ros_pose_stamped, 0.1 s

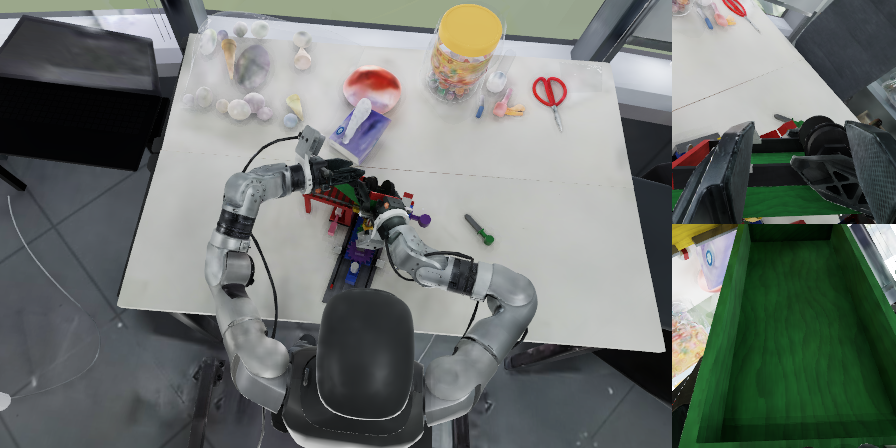R 382 -13 194, 88 35 -33, -14 84 52, 69. L 397 30 233, 40 -88 -25, -66 -46 60, 50. Camera -41 37 993, 39 2 -92, 9 -100 2
right_pose: {position: {x: 0.3823, y: -0.0132, z: 0.1936}, orientation: {x: 0.085, y: 0.810, z: 0.270, w: 0.514}}
right_gripper: {position: 0.0694}
left_pose: {position: {x: 0.3973, y: 0.0303, z: 0.2326}, orientation: {x: 0.767, y: -0.189, z: 0.380, w: 0.482}}
left_gripper: {position: 0.0500}

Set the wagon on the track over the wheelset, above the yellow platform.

right_pose: {position: {x: 0.3796, y: -0.0147, z: 0.1974}, orientation: {x: 0.087, y: 0.813, z: 0.268, w: 0.510}}
right_gripper: {position: 0.0531}
left_pose: {position: {x: 0.3975, y: 0.0303, z: 0.2325}, orientation: {x: 0.767, y: -0.189, z: 0.380, w: 0.482}}
left_gripper: {position: 0.0512}
